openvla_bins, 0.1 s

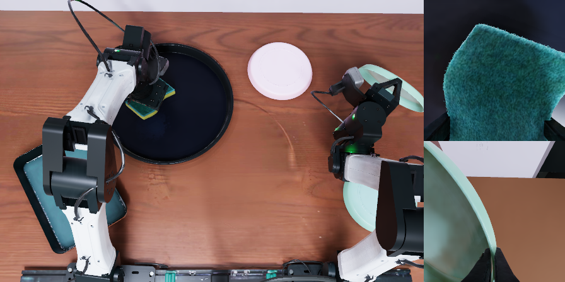R 417 -130 811, 70 -67 26, 0 -36 -93, 4. L -161 -114 931, 6 14 99, 93 36 -10, 56. Camera 893, 2 -34 -94

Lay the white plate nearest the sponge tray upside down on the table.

128 128 128 128 128 128 0 128 128 128 129 128 127 46
